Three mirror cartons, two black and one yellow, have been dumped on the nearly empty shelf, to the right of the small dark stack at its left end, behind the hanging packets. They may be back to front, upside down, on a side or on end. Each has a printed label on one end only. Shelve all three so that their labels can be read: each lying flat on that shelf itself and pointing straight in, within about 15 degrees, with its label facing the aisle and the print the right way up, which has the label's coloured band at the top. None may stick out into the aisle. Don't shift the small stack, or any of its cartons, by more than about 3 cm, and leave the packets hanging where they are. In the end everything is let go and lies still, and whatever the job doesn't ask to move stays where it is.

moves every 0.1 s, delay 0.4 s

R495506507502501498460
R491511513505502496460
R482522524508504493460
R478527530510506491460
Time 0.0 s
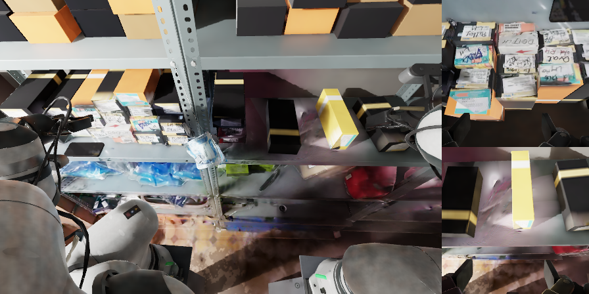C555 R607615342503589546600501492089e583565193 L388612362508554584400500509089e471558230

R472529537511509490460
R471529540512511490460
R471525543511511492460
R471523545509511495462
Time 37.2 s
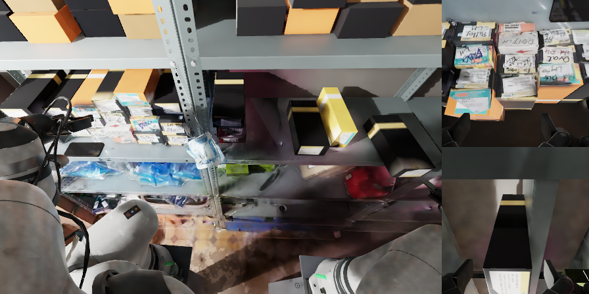C555 R682673339456501590500600499089e643618196 L388612362508554584400500509089e471558230

R497499504e503492504
R499501502
hold
hold
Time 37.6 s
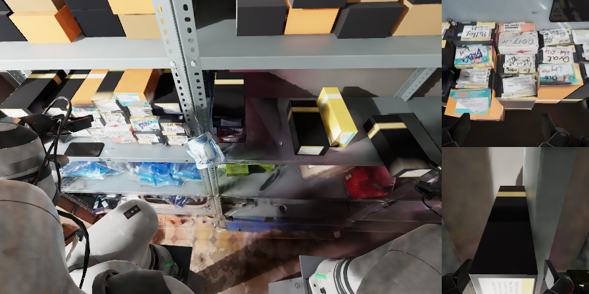C555 R674673345457500590499600500089e644618196 L388612362508554584400500509089e471558230

hold
hold
hold
hold
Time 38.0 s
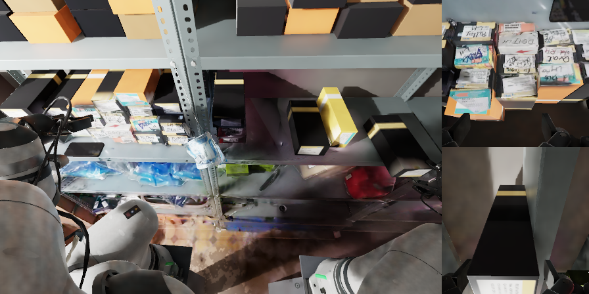C555 R674673346457501590500600499089e645616197 L388612362508554584400500509089e471558230

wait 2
R500499500500500500460
R500499500500500500460
R500499500500500500460
R500500500500500500460
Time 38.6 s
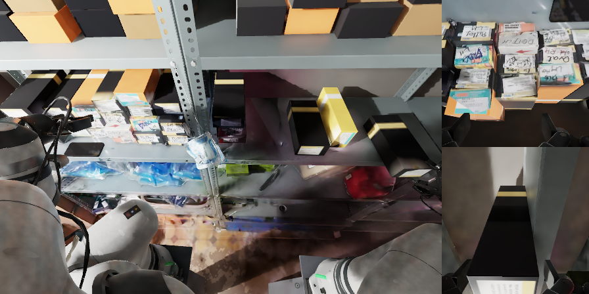C555 R674673346457500590500600500089e645616197 L388612362508554584400500509089e471558230

R500502500500500500460
R500502500500500500460
R500502500500500500460
R500502500499500500460
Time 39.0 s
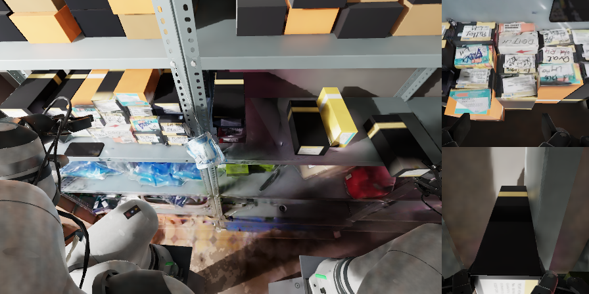C555 R674672346457500590500600500066e644616197 L388612362508554584400500509089e471558230

R497491499498500498490
R495481499497500495490
R487462496494500489490
R481450493493500485490
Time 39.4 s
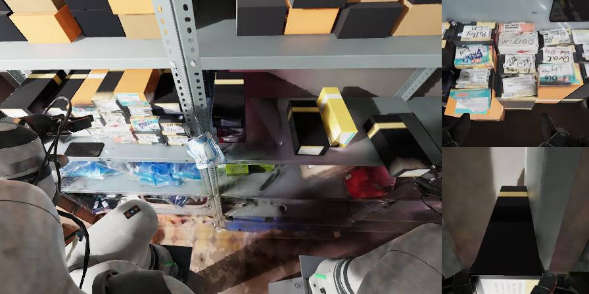C555 R674672346458500591500600500066e644615197 L388612362508554584400500509089e471558230

R474441490490499481490
R470439490489499479490
R468438491488498478490
R466440490488497478490
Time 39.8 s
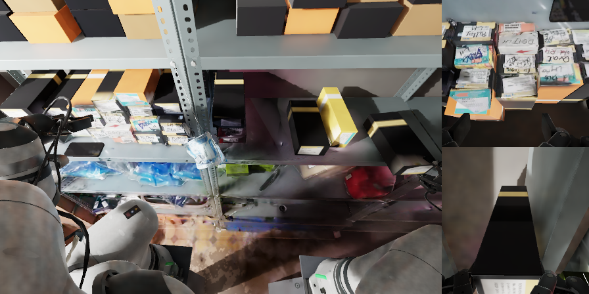C555 R671661345458513590515599493066e638603195 L388612362508554584400500509089e471558230

R465442489488496478490
R464443489488495478490
R461446489487494479490
R459447490487494479490
